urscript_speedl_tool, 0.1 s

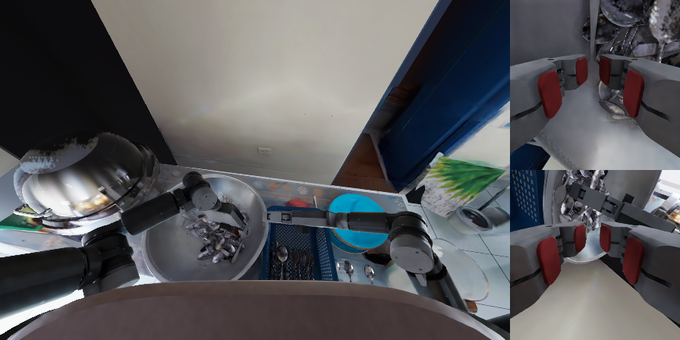R 47 638 285, -73 61 31, -68 -71 -19, 27. L -67 825 286, 30 95 -6, -88 30 36, 23. Base. Head 0 50. Camera 892, 0 77 63, 100 0 0

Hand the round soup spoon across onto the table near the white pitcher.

speedl(in_tool([0.000, 0.000, 0.000, 0.00, 0.00, 0.00]), a=5) # right
rq_move(176) # right
speedl(in_tool([0.019, -0.009, 0.013, -0.27, 0.04, 0.08]), a=5) # left
rq_move(203) # left
set_base([0.000, 0.000, 0.00])
set_head([0.00, 0.00])
